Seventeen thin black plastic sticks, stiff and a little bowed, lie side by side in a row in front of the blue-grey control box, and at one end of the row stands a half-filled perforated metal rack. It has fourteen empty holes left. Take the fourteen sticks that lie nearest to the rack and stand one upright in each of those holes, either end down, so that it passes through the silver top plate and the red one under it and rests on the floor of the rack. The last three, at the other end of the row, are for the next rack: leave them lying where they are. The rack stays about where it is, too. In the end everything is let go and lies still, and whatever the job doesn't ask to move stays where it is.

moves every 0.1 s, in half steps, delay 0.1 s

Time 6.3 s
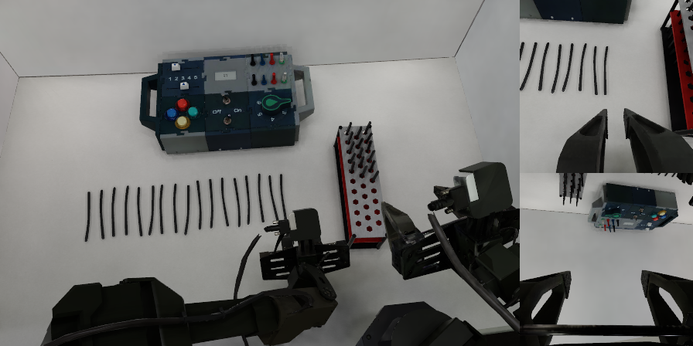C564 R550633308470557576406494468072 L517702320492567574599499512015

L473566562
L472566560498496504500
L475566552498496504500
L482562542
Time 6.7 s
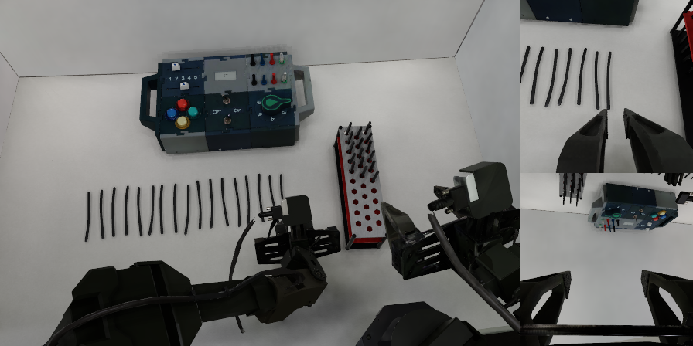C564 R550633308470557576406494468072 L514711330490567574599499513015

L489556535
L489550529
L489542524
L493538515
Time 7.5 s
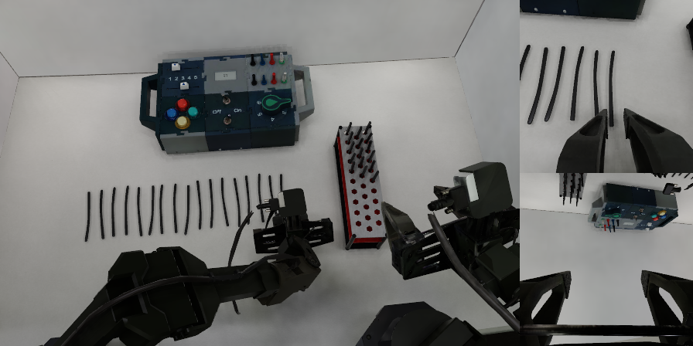C564 R550633308470557576406494468072 L513720336491567574599500513015

L494532508
L496526507
L496520504
L493518504
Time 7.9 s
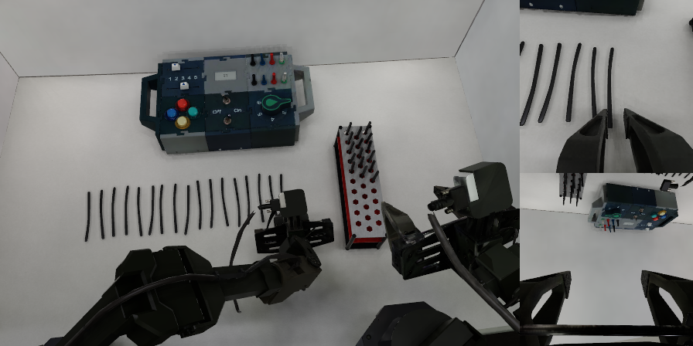C564 R550633308470557576406494468072 L514722337491567574599500513015

L491516503
L491516503
L491514503
L494512503
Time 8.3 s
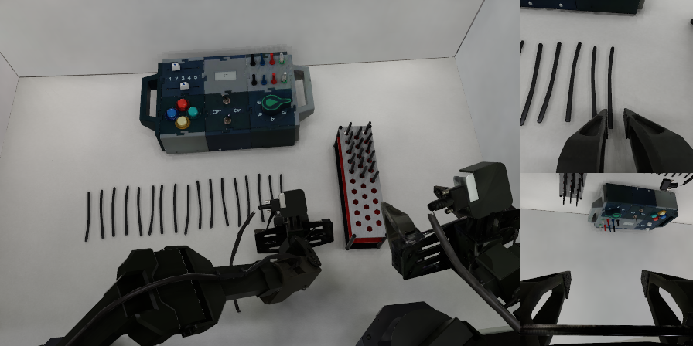C564 R550633308470557576406494468072 L513724337490567574599500513015

L496506501
L497504500
hold
hold
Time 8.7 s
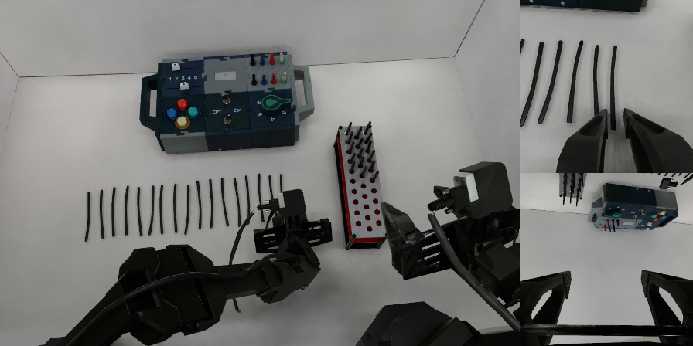C564 R550633308470557576406494468072 L513725337489567574599501514015

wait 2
L500506500
L501512501
L500516500
L503514500
L501516499
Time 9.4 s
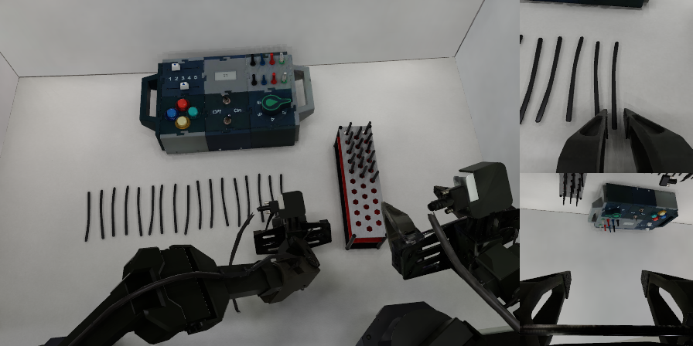C564 R550633308470557576406494468072 L513727337489567573599501514015

L501512501
L500510497
L499510496
L499510496
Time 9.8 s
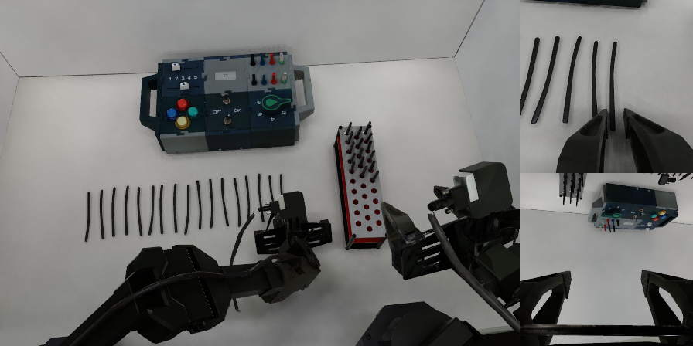C564 R550633308470557576406494468072 L513727338489566574599500514015

L499510496
L497510494
L496508496
L497510494
L497508494
L496508496
L497508494
L496510496
L497508494
L496508496
L496506496499500501485
L497504497499500501485
L499504496497500500495
L497504494
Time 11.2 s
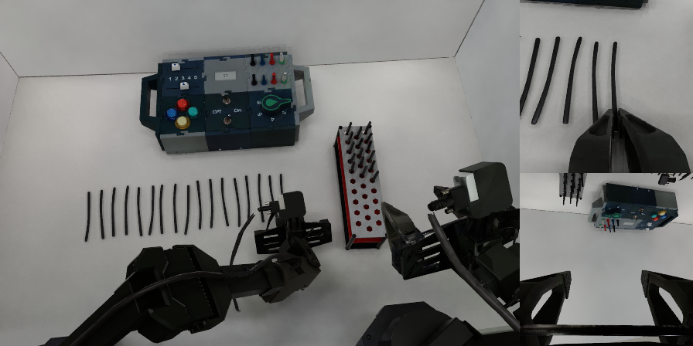C564 R550633308470557576406494468072 L513727338489566574599500514003

L499504496
L500504494
L500498494
L499488496
L497480494
L500470494
L500470497
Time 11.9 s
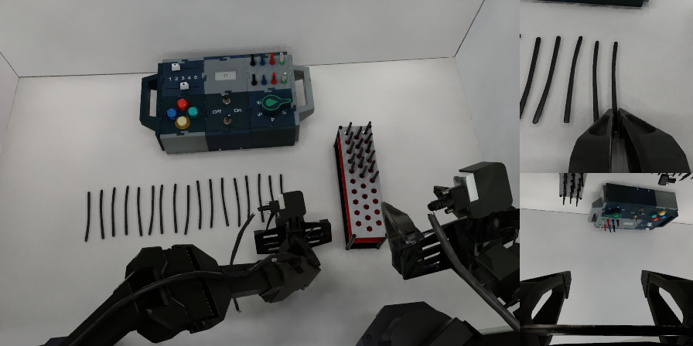C564 R550633308470557576406494468072 L513727337489567573599501515003

L501474499
L503476500
L503478500
L503476500
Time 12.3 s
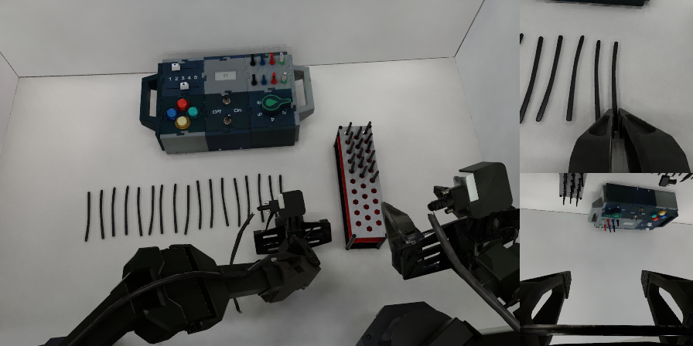C564 R550633308470557576406494468072 L513726337489568573599501515003

L503482500
L501490499
hold
hold
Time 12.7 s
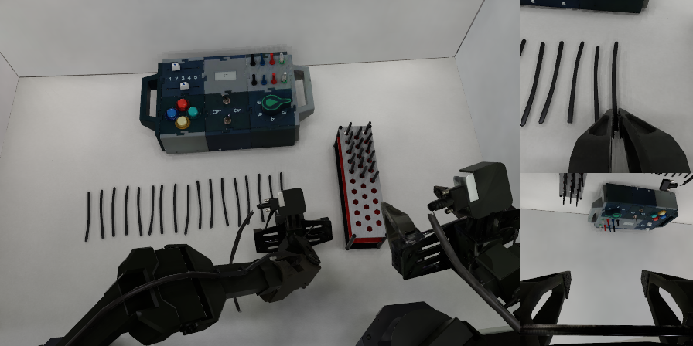C564 R550633308470557576406494468072 L513724337489567573599500515003

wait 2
L501488501500500497498
L504474502499500493498
L513460502499498476498
L516458502498496463498
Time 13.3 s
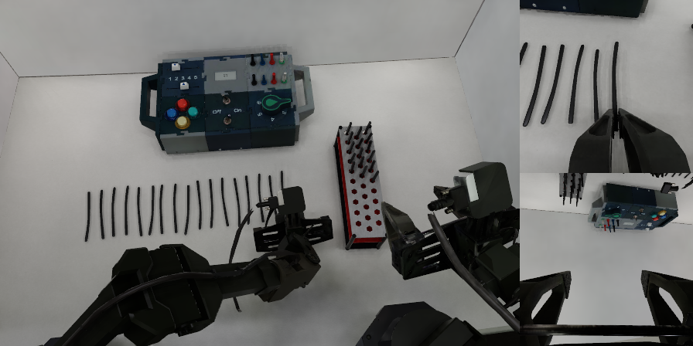C564 R550633308470557576406494468072 L514720337492568573599495514003

L514462503496494455498
L513466505493492455498
L513472502491494456498
L514474500490494454498
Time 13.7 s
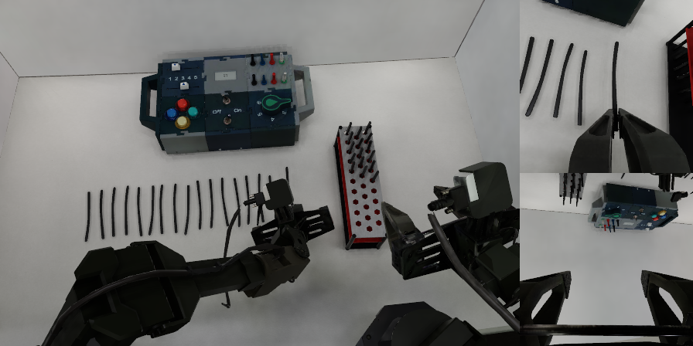C564 R550633308470557576406494468072 L517713337508570571593469520003

L516474496488496456498
L514474498486496456498
L516472499484494457498
L517472500483494459498
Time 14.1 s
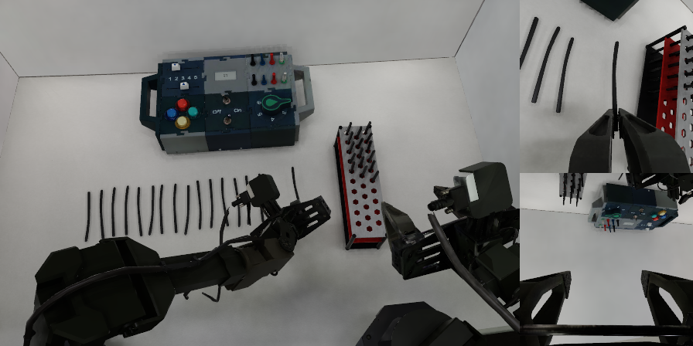C564 R550633308470557576406494468072 L520708336526571565580446527003

L520468501483494459498
L520466501481496460498
L523462503480496461498
L524460505477496461498
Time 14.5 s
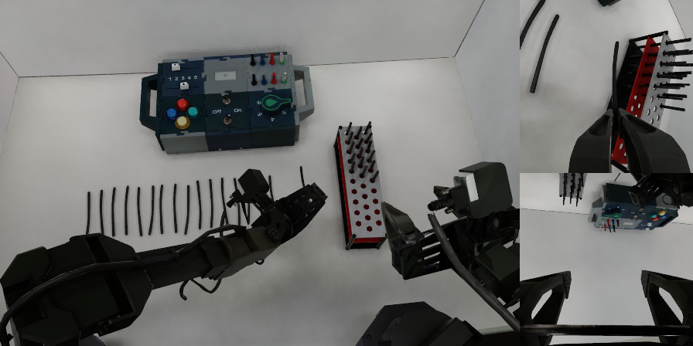C564 R550633308470557576406494468072 L524701335542570559562431537003

L527454508477494461498
L528448509477494461498
L529440513474496461498
L534432515474496461498
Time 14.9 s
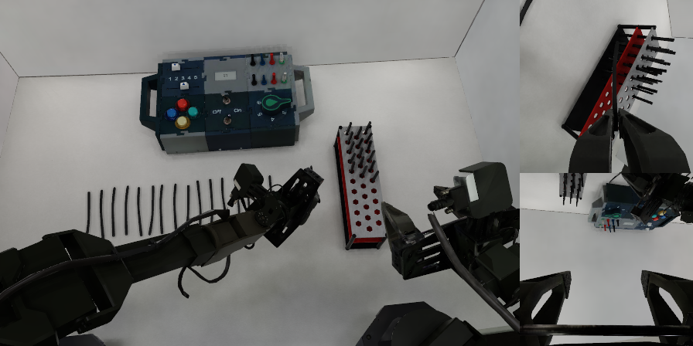C564 R550633308470557576406494468072 L528693335555567550544426551003

L536420524473494460498
L536418524470494462498
L538420522470496468498
L535424522471498472498
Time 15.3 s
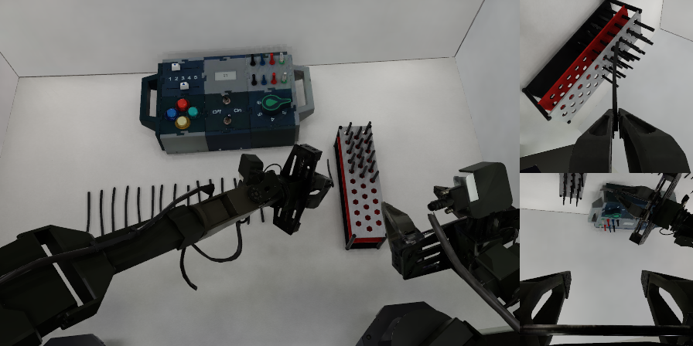C564 R550633308470557576406494468072 L533680338568561540523430568003

L539434521468498475498
L542442518462496478498
L542458515459496483498
L542476515456498489498
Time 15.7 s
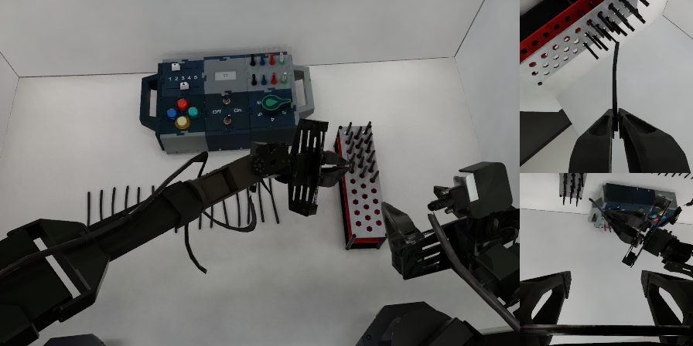C564 R550633308470557576406494468072 L539668339575559529511444582003

L542490518455496493498
L542498521455494499498
L540506522455490502498
L539504521455490504498
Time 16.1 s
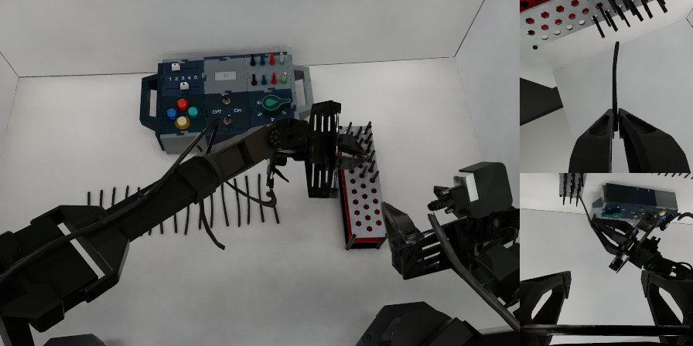C564 R550633308470557576406494468072 L546666341576563516506469595003

L538508517456488509498
L535508514459488512498
L522510509473492509498
L523512503477492508498
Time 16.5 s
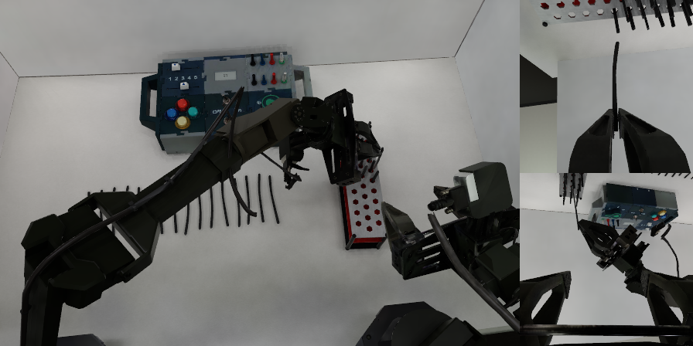C564 R550633308470557576406494468072 L551666343571570506500492600003

L521512502474490508498
L523514501473488509498
L520514498481494507498
L518516496487496504498
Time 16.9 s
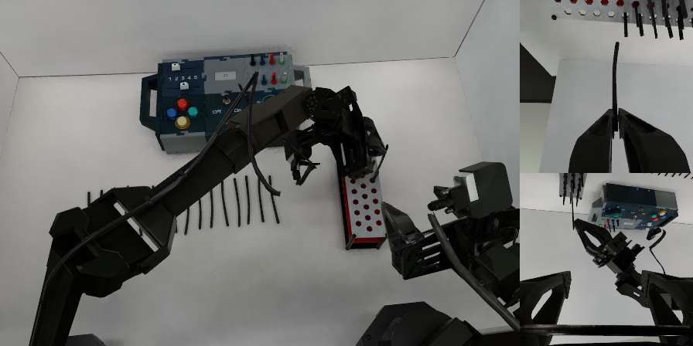C564 R550633308470557576406494468072 L553667344568574501493505600003

L517518498491496503498
L517520498491496503498
L513518496491498503498
L511512497494498500498
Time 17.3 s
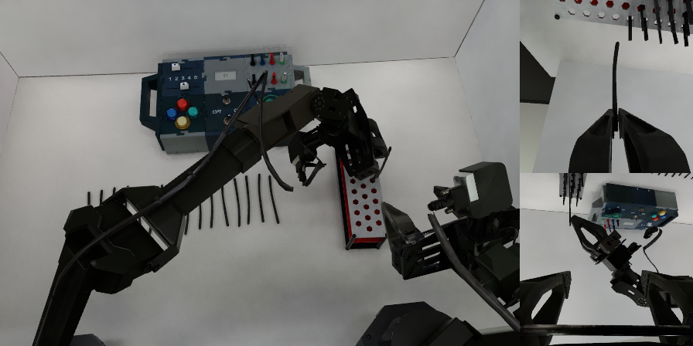C564 R550633308470557576406494468072 L555669344566575500491508599003

L510508496
L509508497
L509506497
L507508496
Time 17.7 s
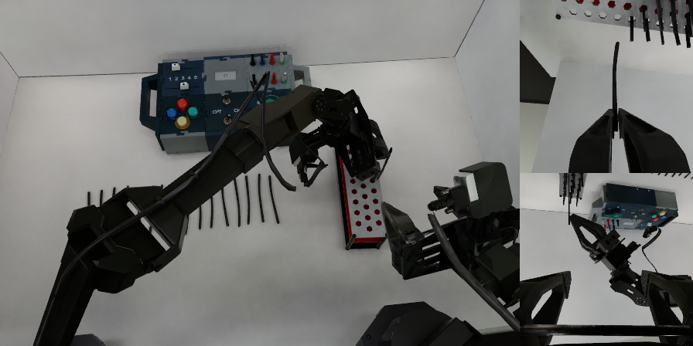C564 R550633308470557576406494468072 L555669344566575500490508599003

L507504499
L503502500
hold
hold
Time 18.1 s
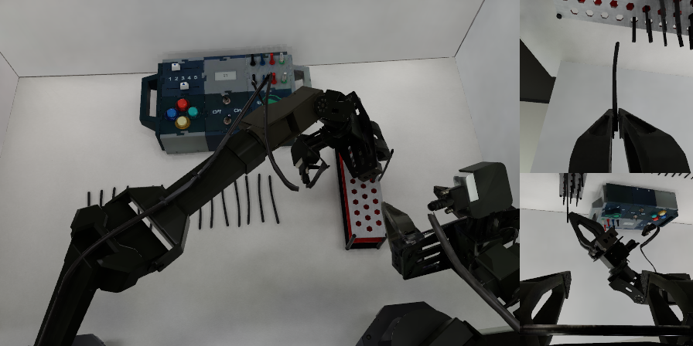C564 R550633308470557576406494468072 L556670344567575499490510599003

hold
L501512501
L503520503499502499498
L503524503
L498516504
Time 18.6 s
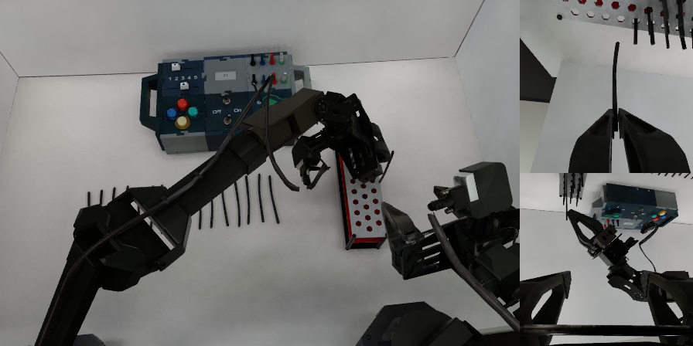C564 R550633308470557576406494468072 L556672343567574498491511599003

L497514503
L496518504
L496526501
L494528503
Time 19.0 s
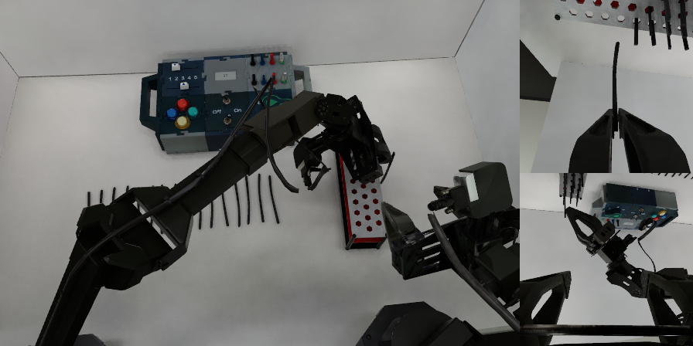C564 R550633308470557576406494468072 L557673344568574498491510599003

L493526501
L494520500
L493516501
L493512501
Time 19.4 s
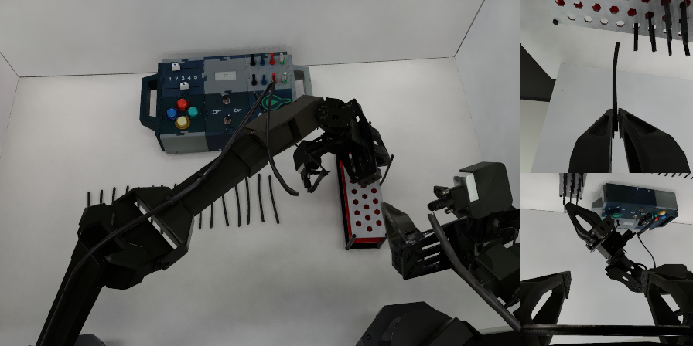C564 R550633308470557576406494468072 L557675344568574498491510599003

L493510501
L493510501
L493512501
L494508503
L494504503
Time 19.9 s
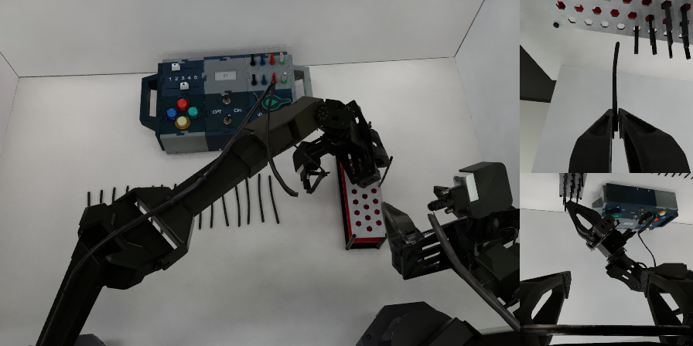C564 R550633308470557576406494468072 L557676343567574498492511599003

hold
L497500503
hold
hold
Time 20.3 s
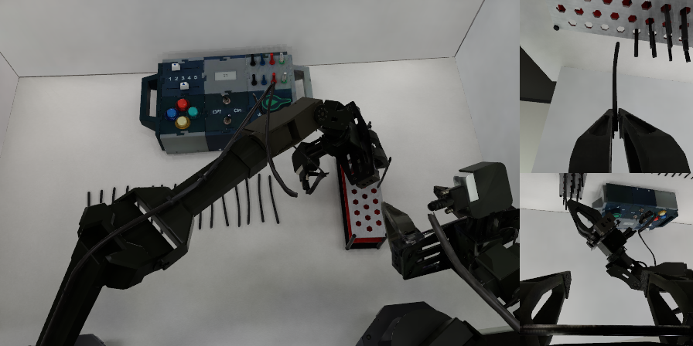C564 R550633308470557576406494468072 L556677343567574498491511599003

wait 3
L499506501
L499512501
L497514503499500499498
L499516501
L499518501
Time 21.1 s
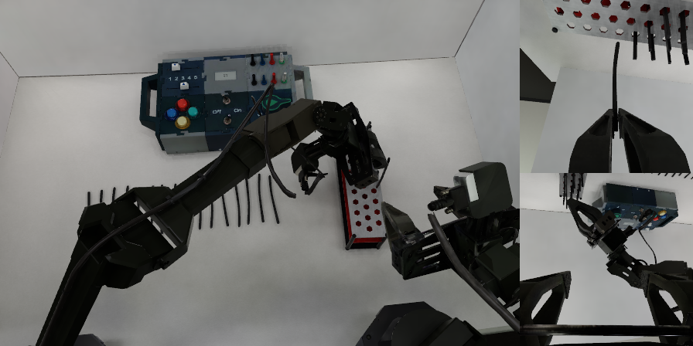C564 R550633308470557576406494468072 L556678344567574498491511599003

L499520499
L499514501
L500508500
L500506500
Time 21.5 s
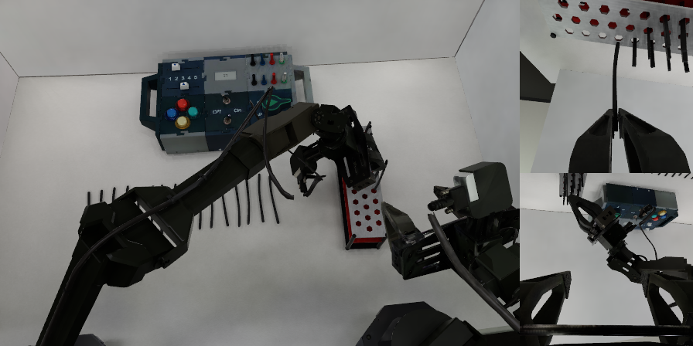C564 R550633308470557576406494468072 L556680344567574498491511599003

L500504500
L500504500
L500504500
hold
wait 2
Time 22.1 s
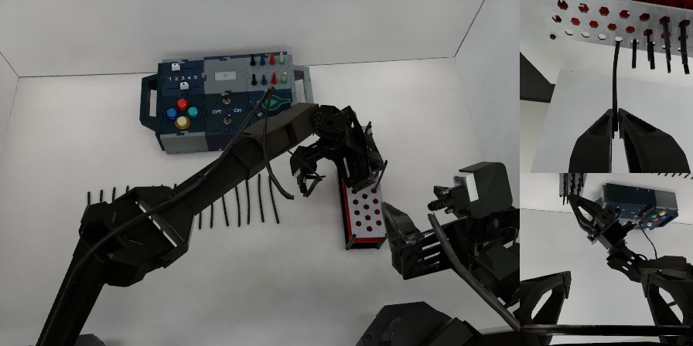C564 R550633308470557576406494468072 L556681344567574497491511599003

hold
L500506500
L500508500
L500514500
L500518500
L500516500
L500510497
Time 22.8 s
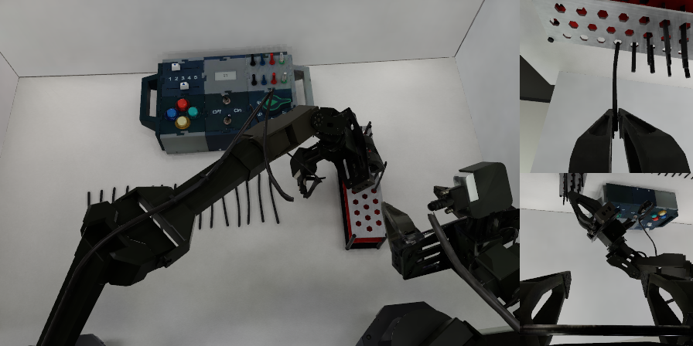C564 R550633308470557576406494468072 L556683344568574498491511599003

L500504497
hold
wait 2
L499512499
L499522499
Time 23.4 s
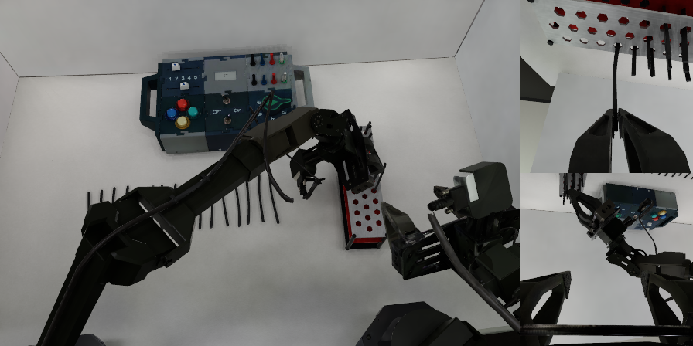C564 R550633308470557576406494468072 L556684344568574497491511599003

L500528500
L500530500
L500530500
L501534499
